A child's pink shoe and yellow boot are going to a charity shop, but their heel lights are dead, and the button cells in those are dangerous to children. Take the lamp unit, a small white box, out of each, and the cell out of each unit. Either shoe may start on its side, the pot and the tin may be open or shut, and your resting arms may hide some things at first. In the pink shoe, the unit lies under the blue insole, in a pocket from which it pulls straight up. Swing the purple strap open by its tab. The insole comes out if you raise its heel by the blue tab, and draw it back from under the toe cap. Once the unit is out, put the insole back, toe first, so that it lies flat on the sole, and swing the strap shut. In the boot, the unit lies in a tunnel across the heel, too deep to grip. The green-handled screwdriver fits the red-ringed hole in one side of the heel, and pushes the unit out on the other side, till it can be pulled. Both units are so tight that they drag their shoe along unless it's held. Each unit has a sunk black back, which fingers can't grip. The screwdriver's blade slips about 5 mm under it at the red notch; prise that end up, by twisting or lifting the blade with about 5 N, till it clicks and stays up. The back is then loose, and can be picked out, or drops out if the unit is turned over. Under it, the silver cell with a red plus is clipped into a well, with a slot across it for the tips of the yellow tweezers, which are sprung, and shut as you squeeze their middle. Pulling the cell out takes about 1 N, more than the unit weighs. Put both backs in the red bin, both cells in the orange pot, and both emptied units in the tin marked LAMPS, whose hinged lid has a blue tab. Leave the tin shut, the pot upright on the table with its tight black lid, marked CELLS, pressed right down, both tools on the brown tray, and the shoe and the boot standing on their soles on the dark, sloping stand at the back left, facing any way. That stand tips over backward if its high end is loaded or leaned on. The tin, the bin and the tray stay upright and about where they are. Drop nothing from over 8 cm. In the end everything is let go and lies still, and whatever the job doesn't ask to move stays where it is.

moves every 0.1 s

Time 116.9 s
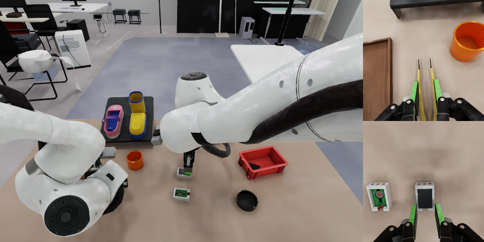C538 R508644362500600500509500600034e568527272 L442650353488571570599500517028e409517250

R500508501
R500511501
R499510501
R499505500
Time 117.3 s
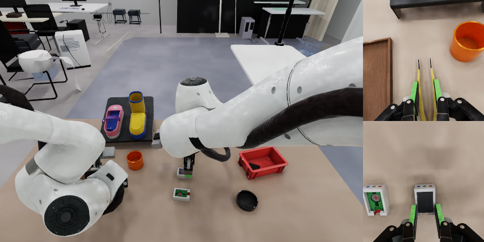C538 R508648362500600500509500600034e567528272 L442650353488571570599500517028e409517250

hold
R499501501499500500466
R499501501500500500466
R500501501500500500469
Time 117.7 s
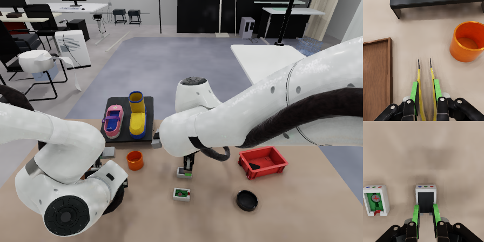C538 R508647362500600500509500600025e567528273 L442650353488571570599500517028e409517250

R500502500500500500475
R500501500500500497475
R500500500499500494475
R500499500499500491490
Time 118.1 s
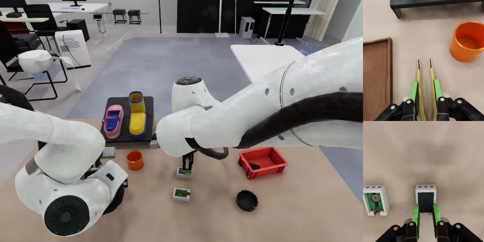C538 R508647362505600499509500600025e565530273 L442650353488571570599500517029e409517250

R500498500499500490490
R503495499500500494490
R507492499
R512485499
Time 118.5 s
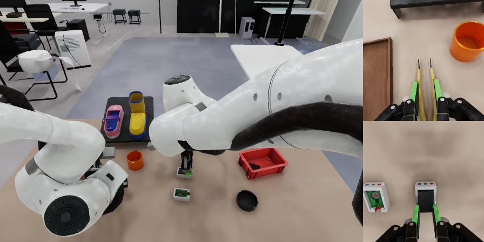C538 R510646362512599499509500600025e563531272 L442650353488571570599501517029e409517250

R512477499
R513481497
R514488497
R510495499
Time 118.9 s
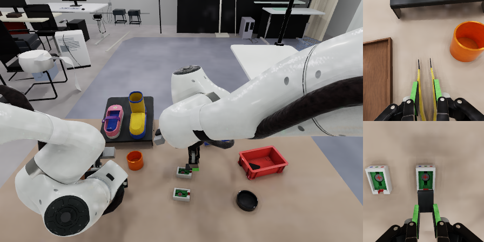C538 R515640361512599499509500600025e569527271 L442650353488571570599501517029e409517250

R503497500
R499498500
hold
R500498500
R500497500
R500498500
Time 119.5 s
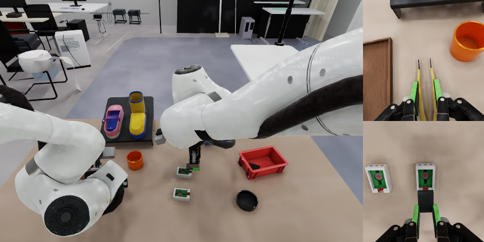C538 R515639361512599499509500600025e570526271 L442650353488571570599501517029e409517250

hold
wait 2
R507497501500504500490 L500493500
R515494502501507500490 L500486500
R533489504501514501490 L504478501498500498500
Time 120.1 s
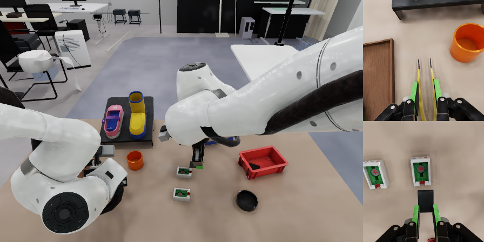C538 R520637362512599499518499598025e574525271 L442647352488572569598500517029e408517246

R544486505502520502490 L507475502495500497500
R554489507503522503490 L513471504487499494500
R555493507503524503490 L517467505482499491500
R555498506503525503490 L523464505477499488500e456501499
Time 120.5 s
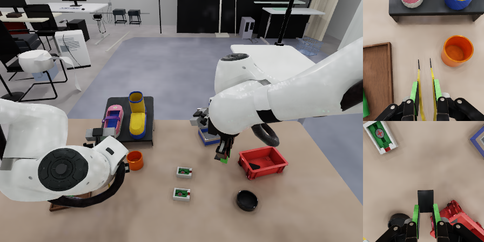C538 R543633365508600498552497585025e594519272 L446637354492581558598496520029e402517240

R555499508503524503490 L526460505473498486500e453501510
R555500507503524503490 L531463503468498484500e462500524
R556500508502525503490 L535467501465499483500e476499534
R554500508502524503490e530500491 L538475501464499483500e495498543
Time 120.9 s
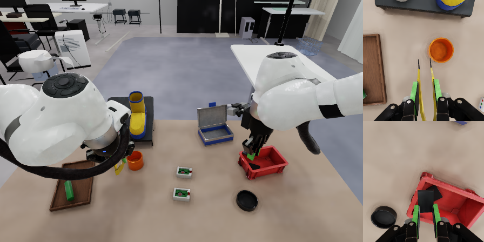C538 R567633368503600499581498559025e615518272 L454627355505596527595488528029e393517247

R552501508501523503490e521500488 L538480504466499484500e513497548
R538505506501518502490 L533485507470499487500
R524506503501512501490 L526489508474498490500
R510519502501506500490 L525489507475498490500
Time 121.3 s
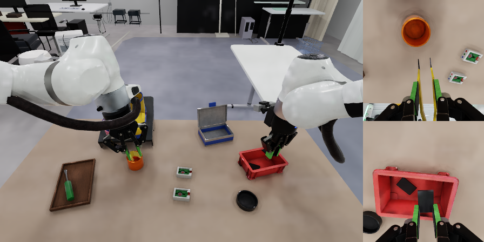C538 R582635370500600499592500538025e619518270 L467622357522596484591485537029e403518266

R504532501 L525488508475498490500
R500533502 L525489508475498491500
R498524503 L524489508475498492500
R499509503500500501514 L524488508474499492500
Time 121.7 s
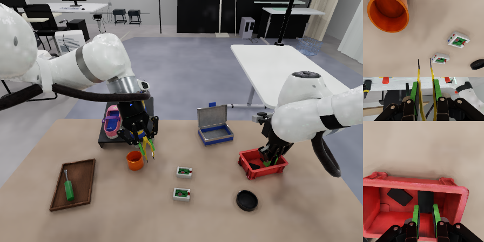C538 R583647370501600499593500538025e610518273 L477619358535579450588490546029e419526284

R500503502500500501509 L523487508474499492500
R499499501500500501509 L522487509476499493500
L521487508477500494500
L515489505484500496500
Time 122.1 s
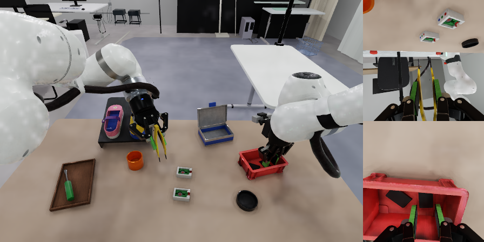C538 R583647370500600499593500537034e609518274 L486616361543553427587498550029e428540303

L509493505490500498500
L504493501497500500500
L501494500
L500498501
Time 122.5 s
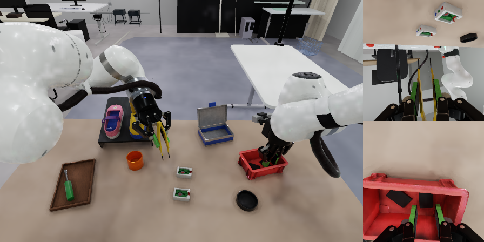C538 R583647370500600499593500538034e609518274 L488614361544548424587500550029e429544307

hold
hold
hold
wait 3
R500492500
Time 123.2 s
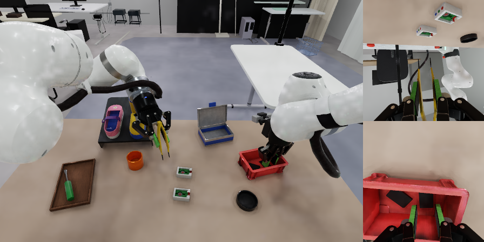C538 R583647370500600499593500538034e610518273 L488614361543549424587500550029e429544307

R500483500
R498472499501501499500
R496469497502502499500
R479480490506504499534
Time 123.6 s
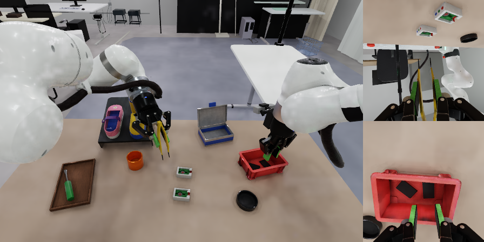C538 R580636370499600501593500536036e620518269 L488614361543549424587500550029e429544307

R465492485509506499534
R452501479513508498531
R449500479514510499522
R449498479514509500514
